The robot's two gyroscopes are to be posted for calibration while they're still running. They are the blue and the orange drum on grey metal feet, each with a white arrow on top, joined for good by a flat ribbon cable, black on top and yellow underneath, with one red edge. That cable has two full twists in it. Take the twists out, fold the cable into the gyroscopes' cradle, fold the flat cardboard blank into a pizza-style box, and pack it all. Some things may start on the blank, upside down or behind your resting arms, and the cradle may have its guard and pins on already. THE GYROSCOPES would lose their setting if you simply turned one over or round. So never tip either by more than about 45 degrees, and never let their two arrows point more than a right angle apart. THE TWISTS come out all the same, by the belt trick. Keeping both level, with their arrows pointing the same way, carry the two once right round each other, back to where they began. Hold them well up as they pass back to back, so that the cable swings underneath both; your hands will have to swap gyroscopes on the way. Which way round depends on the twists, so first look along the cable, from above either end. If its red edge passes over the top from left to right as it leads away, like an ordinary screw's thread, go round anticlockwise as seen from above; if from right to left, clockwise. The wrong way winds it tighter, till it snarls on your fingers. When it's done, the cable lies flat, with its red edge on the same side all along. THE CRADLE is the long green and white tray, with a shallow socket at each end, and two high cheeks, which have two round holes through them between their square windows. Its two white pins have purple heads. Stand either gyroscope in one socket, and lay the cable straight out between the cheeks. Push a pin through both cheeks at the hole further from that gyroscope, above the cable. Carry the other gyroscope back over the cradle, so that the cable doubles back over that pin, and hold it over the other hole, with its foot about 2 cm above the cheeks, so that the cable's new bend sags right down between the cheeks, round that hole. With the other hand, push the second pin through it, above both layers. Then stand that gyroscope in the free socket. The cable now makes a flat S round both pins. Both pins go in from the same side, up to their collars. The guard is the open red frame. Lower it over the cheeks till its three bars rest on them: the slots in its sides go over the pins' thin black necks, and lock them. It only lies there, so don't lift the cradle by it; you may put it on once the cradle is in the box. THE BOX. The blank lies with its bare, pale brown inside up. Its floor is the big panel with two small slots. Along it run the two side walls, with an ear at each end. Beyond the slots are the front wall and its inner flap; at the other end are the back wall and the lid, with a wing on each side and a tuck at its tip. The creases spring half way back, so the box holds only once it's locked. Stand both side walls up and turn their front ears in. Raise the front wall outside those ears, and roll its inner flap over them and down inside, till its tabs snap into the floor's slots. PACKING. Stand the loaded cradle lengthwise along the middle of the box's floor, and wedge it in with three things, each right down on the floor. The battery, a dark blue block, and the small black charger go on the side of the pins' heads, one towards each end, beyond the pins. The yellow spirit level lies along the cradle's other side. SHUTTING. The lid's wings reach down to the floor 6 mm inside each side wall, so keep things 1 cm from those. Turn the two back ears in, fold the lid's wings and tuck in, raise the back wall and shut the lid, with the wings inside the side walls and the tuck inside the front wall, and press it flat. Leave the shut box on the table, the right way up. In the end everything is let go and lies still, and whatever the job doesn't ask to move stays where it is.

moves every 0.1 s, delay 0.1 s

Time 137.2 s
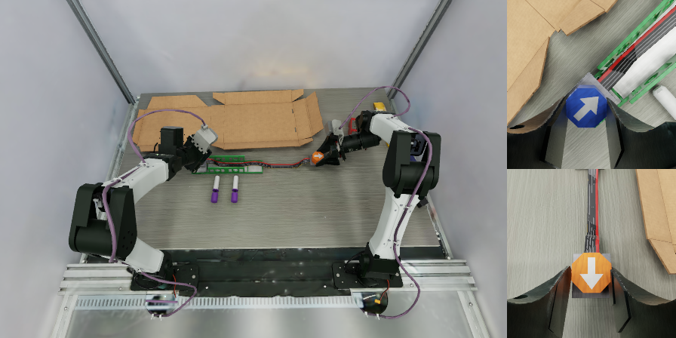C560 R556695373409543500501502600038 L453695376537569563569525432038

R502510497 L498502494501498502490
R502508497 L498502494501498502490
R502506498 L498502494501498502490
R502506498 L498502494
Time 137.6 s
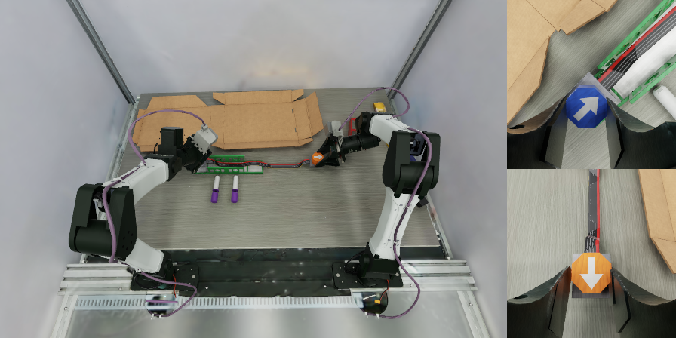C560 R556696373409542500501502600038 L452695375536569563569526432038

R502505498 L499501496
R502505498
R502505498
R502505499
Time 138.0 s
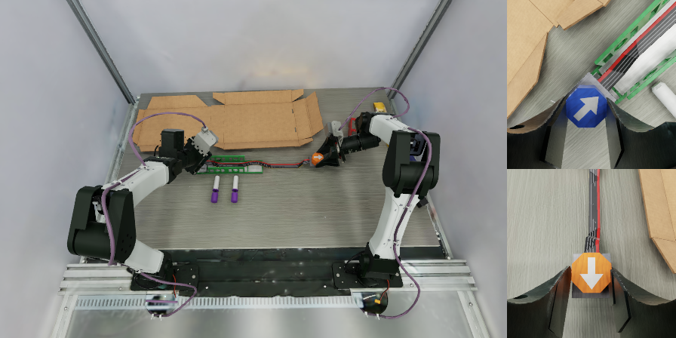C560 R556696373409542500501502600038 L452696374535569563569527433038

R502505498
R502504499
R502504498
R502504499
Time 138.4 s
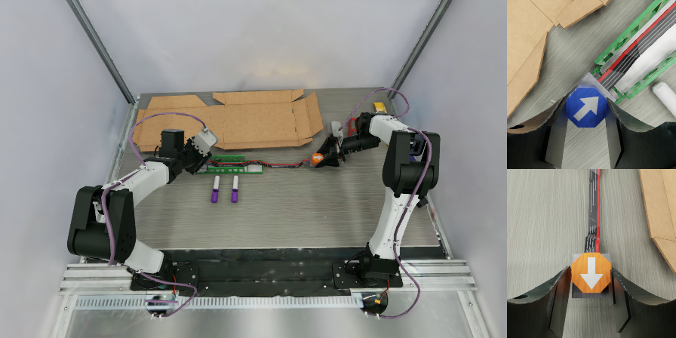C560 R556697373409542500501502600038 L452696374535569564569527433038

R502504499
R502503499
R502504499
R502504499
R502504499
R502504499 L500500500
R502503499 L500502500500500501490
R502503499 L499503500
R502503499 L499505500
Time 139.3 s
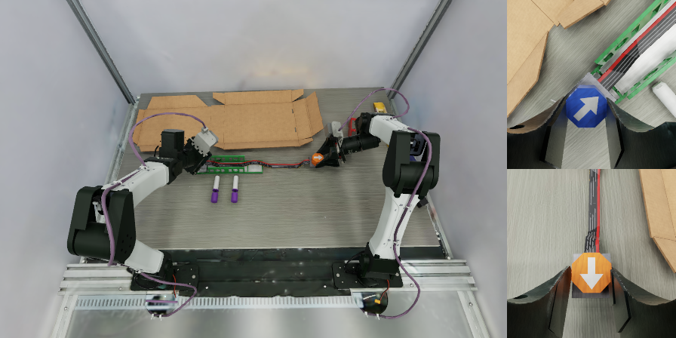C560 R556697373409542500501502600038 L452696374534569564569528433038

R501503499 L499506500498500501490
R501503499 L499507500
R501503499 L499508499
R501502499 L499509499497500502490
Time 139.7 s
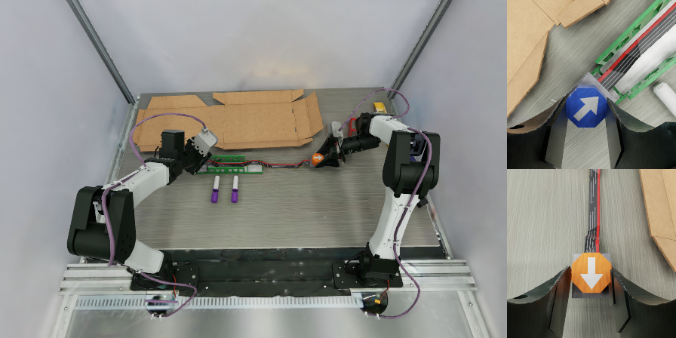C560 R556697373409542500501502600038 L452696374534569564569528434038

R501502499 L499511499497500502490
R501502499 L499512499497500502490
R501502499 L498513499496500502490
R501502499 L498515499496500502490
R501501499 L498516499496500502490
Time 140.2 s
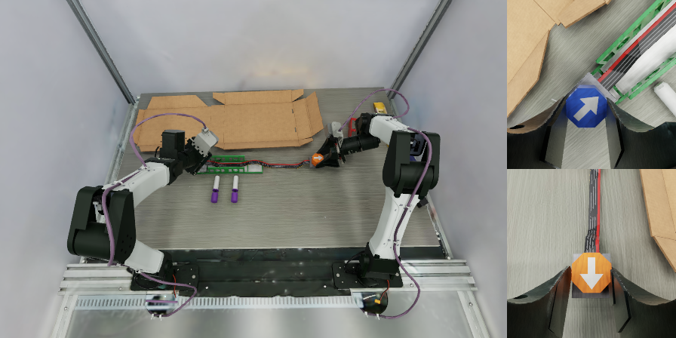C560 R556697373409542500501502600038 L452696374533569564569529434038

L498517499495500502490
L499516498496500502490
L499515498496500502490
L500513498496500501490
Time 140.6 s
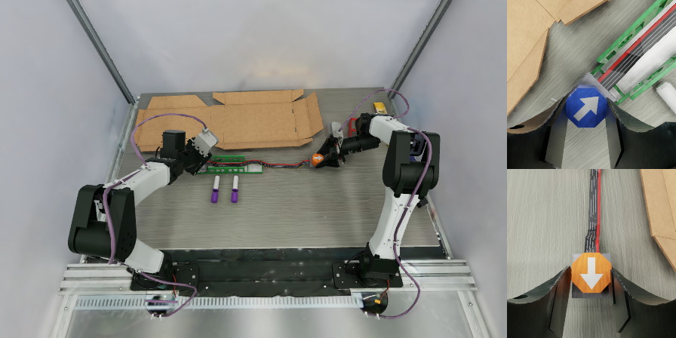C560 R556697373409542500501502600038 L451697374532570564570529434038

L500513498496501501490
L500513498496501501490
L500513498496501501490
L500513498496501501490
L500513498496501501490
L500513498496501501490
L500512498496501501490
